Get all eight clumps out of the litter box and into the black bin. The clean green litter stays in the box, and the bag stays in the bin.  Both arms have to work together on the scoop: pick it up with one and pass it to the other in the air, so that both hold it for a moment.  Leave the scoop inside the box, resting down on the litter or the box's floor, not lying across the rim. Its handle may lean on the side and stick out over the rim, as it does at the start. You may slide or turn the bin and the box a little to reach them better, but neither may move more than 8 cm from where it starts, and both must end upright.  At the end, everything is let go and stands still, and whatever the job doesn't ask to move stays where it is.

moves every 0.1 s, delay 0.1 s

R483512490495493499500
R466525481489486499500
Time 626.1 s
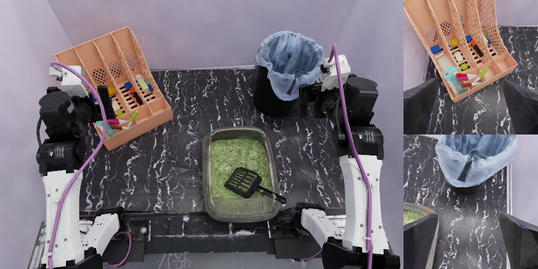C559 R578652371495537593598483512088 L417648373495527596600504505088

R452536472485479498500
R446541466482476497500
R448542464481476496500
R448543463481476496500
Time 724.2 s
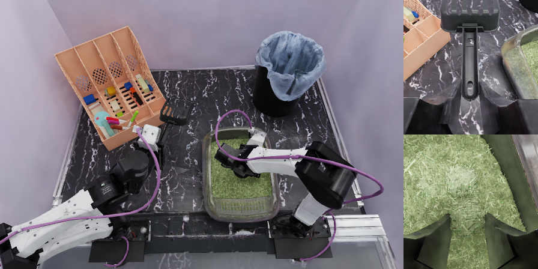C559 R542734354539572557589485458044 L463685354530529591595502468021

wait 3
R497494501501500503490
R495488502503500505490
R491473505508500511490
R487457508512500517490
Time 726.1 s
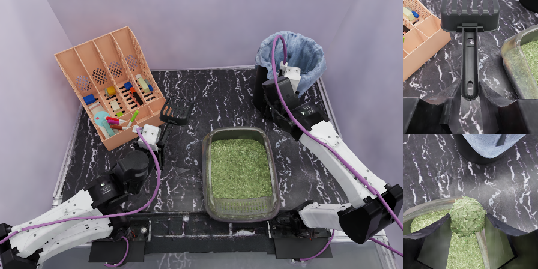C559 R557669381512558580599502483044 L463685354530529591595502468021

R506425570521470496490
R507436572518474497490
R510450576516481498490
R514459578514487499490
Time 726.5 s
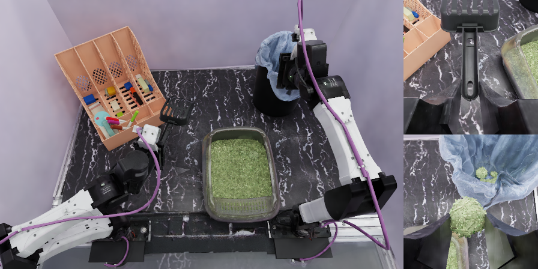C559 R565655402499551586600499501044 L463685354530529591595502468021

R519472581512495500490
R522479583510500500490
R520492574506503500490
R517504564502503501490
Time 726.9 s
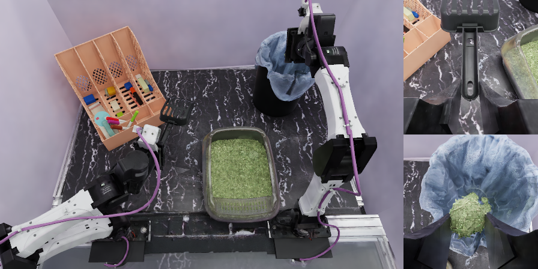C559 R575656428501549587600497500044 L463685354530529591595502468021

R509524543495502501490
R504536530491501501490
R499540518490500501490
R497537514491499501490
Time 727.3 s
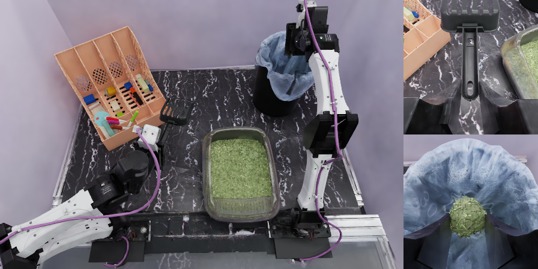C559 R579671440503560580600497498044 L463685354530529591595502468021

R497523511495499501490
R497509511498499501490
R496493509503499501514
R496483507506499501511
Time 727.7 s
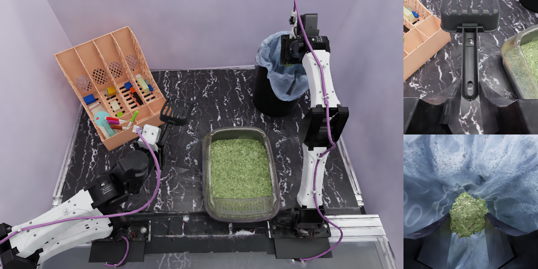C559 R579684442503570572600497498044 L463685354530529591595502468021

R495480505507499501510
R495480505507499501500
R495479505507499501500
R495480505507499501500
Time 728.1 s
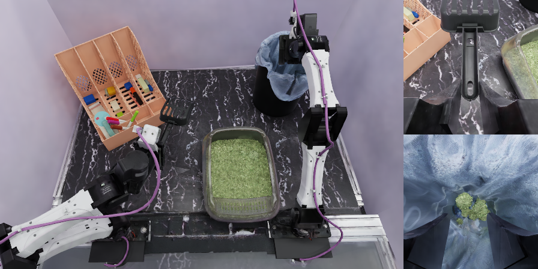C559 R579684442503570571600497498054 L463685354530529591595502468021

R495480505507499501500
R496480505507499501500
R496481504506499501500
R496482503506499501500
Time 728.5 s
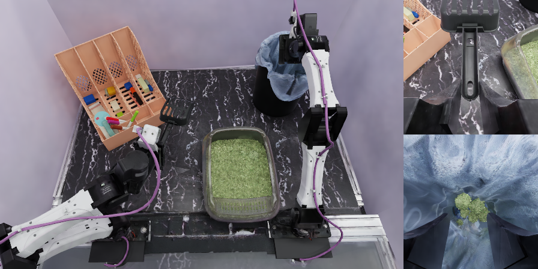C559 R579683443503569573600497498054 L463685354530529591595502468021

R497484502505499501500
R497490500
R498496499
R499501499
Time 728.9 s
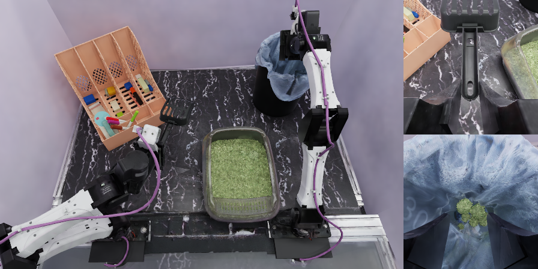C559 R579678444502564577600498499054 L463685354530529591595502468021

R500506499
R500508499
R500508499
R500508499
R500508499
R500508499
R500507499
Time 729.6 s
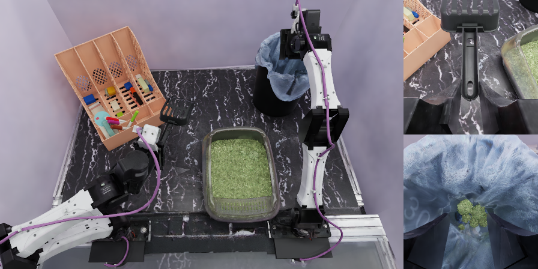C559 R579678444502564577600498499054 L463685354530529591595502468021

R500505499
R501503499
R501503499
R499477493505501500500
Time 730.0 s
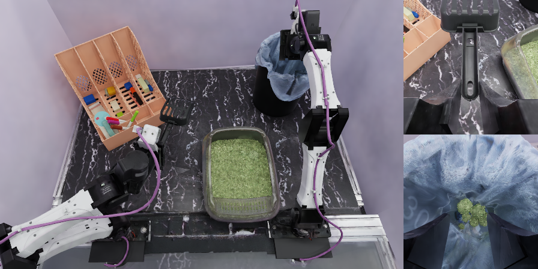C559 R579679444502565576600498499054 L463685354530529591595502468021

R498451488513501500500
R495426480519500500500
R495404477526500500500
R486405468527497500500
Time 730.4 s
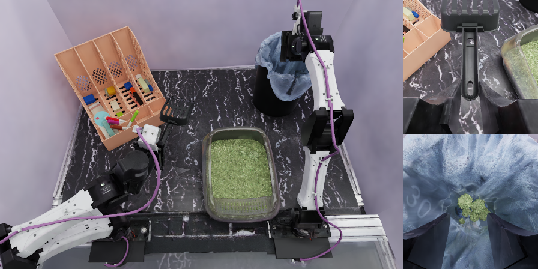C559 R578669438502560580600498499054 L463685354530529591595502468021

R478423458523495500500
R466453444515491500500
R457469437511487500500
R457484439507483497500
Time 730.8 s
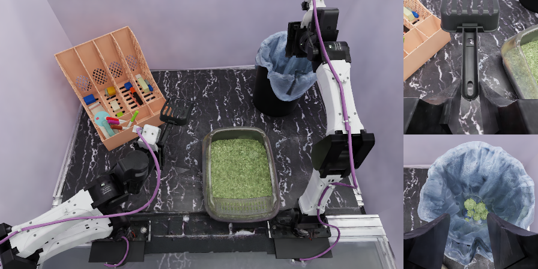C559 R571651420497546589600498504054 L463685354530529591595502468021

R460491443505480494500
R466501453502477489500
R469514459498474484500
R472526464495471480500
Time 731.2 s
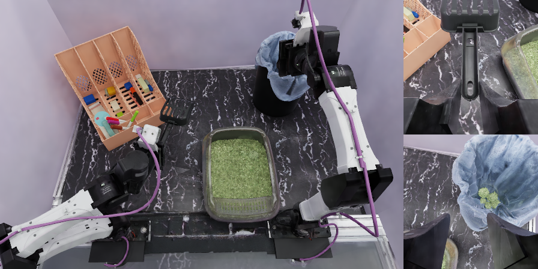C559 R562648403485543589598493520054 L463685354530529591595502468021

R475536465492469476500
R478544466490467473500
R479546466489466471500
R481548467488464469500
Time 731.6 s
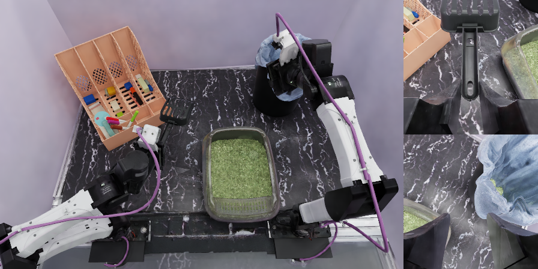C559 R554658392470555578583474550054 L463685354530529591595502468021

R483550468488463468500
R485552468488463467500
R487555469487463467500
R487557469486463466500
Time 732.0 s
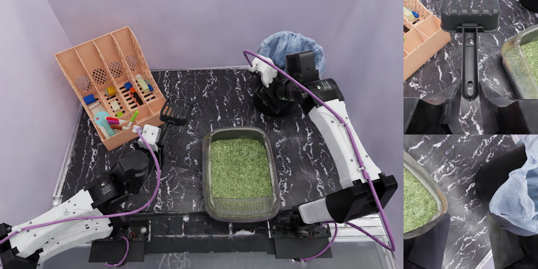C559 R548670383464571560551461576054 L463685354530529591595502468021

R490557470486463465500
R492559471486464465500
R495560471486465465500
R497561474487469467500
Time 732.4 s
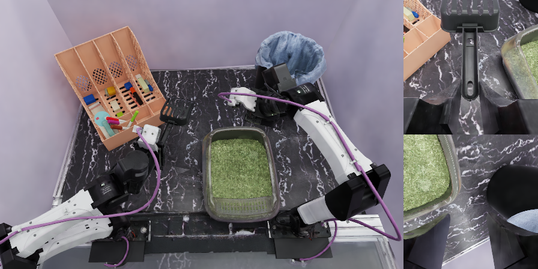C559 R543684374470587540510461592054 L463685354530529591595502468021

R499562477489472470500
R502567483491479476500
R503570489493484481500
R502565498497490488500
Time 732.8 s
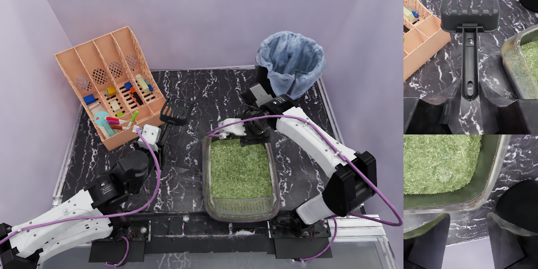C559 R543703366484596524480473594054 L463685354530529591595502468021

R499560504500494493500
R497546507502496497500
R496536508502497498500
R495521508502497499500
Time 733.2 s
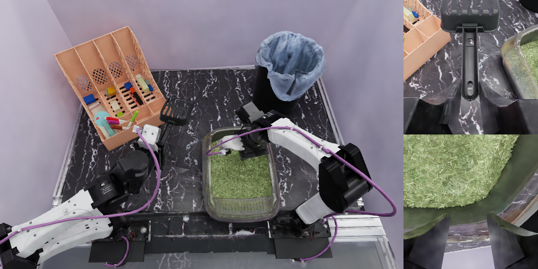C559 R543717366488597523475475594054 L463685354530529591595502468021

R496513506501498498500
R498509502499498497500
R500509499498498497500
R501509498497498496500
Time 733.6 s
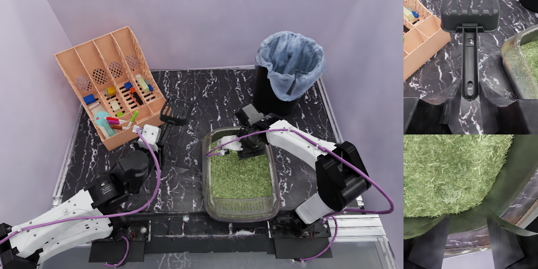C559 R542720368486596526475471592054 L463685354530529591595502468021

R501509497497498496500
R502508497497498496500
R502504497498499498500
R502501498
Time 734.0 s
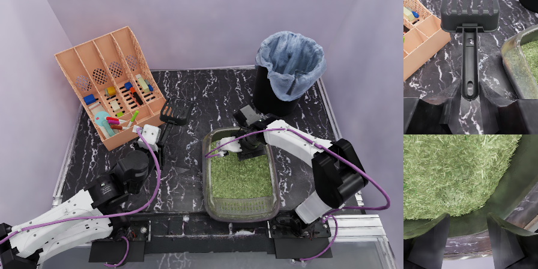C559 R542722368488596524473474593054 L463685354530529591595502468021

R502500498
R502500498
R502500498
R502500498
R502500498
hold
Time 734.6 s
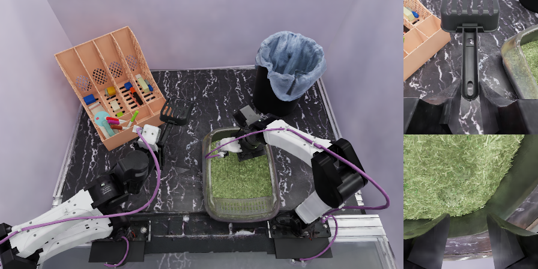C559 R542722367488597523473474593054 L463685354530529591595502468021

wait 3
R502512497496502497500
R503524493492503495500
R504532491489503493500
R505536490488503492500
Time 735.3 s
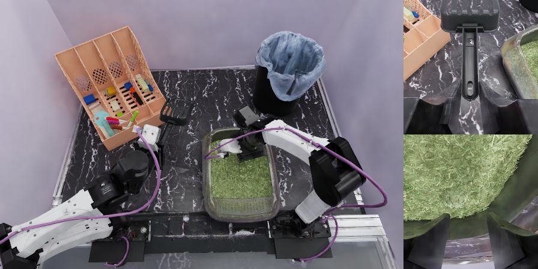C559 R543726366492598518472480594054 L463685354530529591595502468021

R504528492491502494500
R502521494494502496500
R500512496496501498500
R498508498
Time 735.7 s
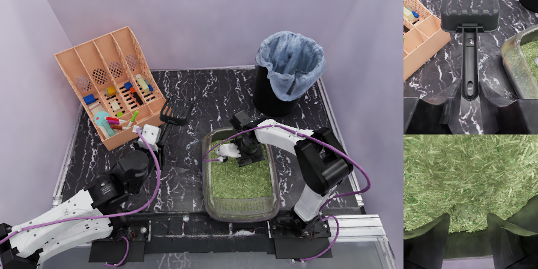C559 R544733365497599511472489595054 L463685354530529591595502468021

R498505499
R498504499
R497503499
R497503499
R497503500
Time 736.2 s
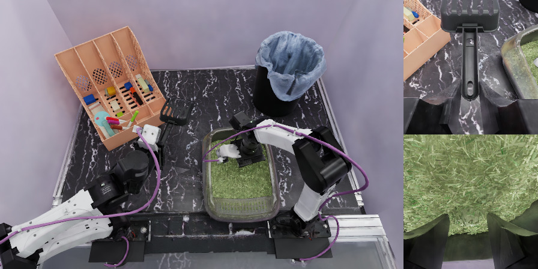C559 R545734364498600509472490596054 L463685354530529591595502468021

R498502500
R498500501
R498499502
R498498502
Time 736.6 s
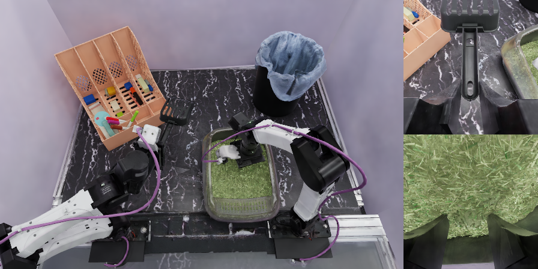C559 R545735364499600508473492596054 L463685354530529591595502468021

R498499502
R498499502
R498499502
R498499502
R498499501
R499499501
R499499501501500501460
R499499501501500500460
R499499501501500500460
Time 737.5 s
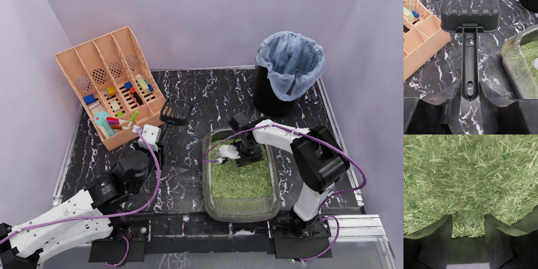C559 R544735364498600509473491596038 L463685354530529591595502468021

R500499500500500500462
R500499500500501500462
R501499500500501500462
hold
